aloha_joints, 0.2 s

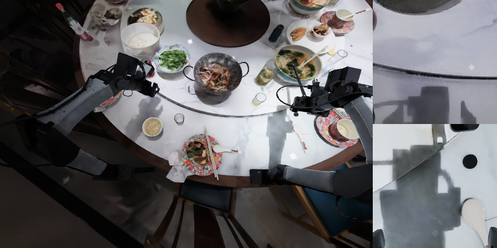R joints -16 86 72 -59 7 -4, 304 -509 150, 24 -20 -95, -25 -96 14, 77. L joints -22 103 84 -38 4 3, 427 214 147, 48 -26 -84, -45 -89 2, 93. Camera 42 1 718, 31 3 -95, 2 -100 -3
[-0.390, 1.806, 1.472, -0.657, 0.064, 0.059, 0.95, -0.284, 1.499, 1.257, -1.036, 0.125, -0.062, 0.78]

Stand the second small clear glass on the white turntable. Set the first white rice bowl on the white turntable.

[-0.470, 1.721, 1.419, -0.658, -0.004, -0.035, 0.96, -0.379, 1.536, 1.308, -1.064, 0.074, -0.222, 0.73]
